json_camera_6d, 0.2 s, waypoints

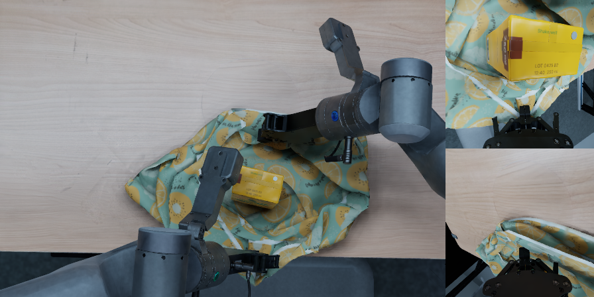R 62 -19 1038, -58 13 80, 81 22 54, 0. L 41 153 1018, 42 7 90, 90 6 -42, 0. Camera 1071, 0 -16 -99
{"right": {"position": [0.062, -0.019, 1.038], "rotation": [0.105, -0.966, 0.236, 0.809, 0.221, 0.545], "gripper": 0.000}, "left": {"position": [0.041, 0.153, 1.018], "rotation": [0.090, -0.995, 0.040, 0.903, 0.065, -0.425], "gripper": 0.000}}

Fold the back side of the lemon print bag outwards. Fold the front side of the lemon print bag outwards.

{"right": {"position": [0.064, -0.022, 1.044], "rotation": [0.104, -0.966, 0.235, 0.813, 0.219, 0.540], "gripper": 0.000}, "left": {"position": [0.039, 0.155, 1.024], "rotation": [0.090, -0.995, 0.043, 0.905, 0.064, -0.421], "gripper": 0.000}}
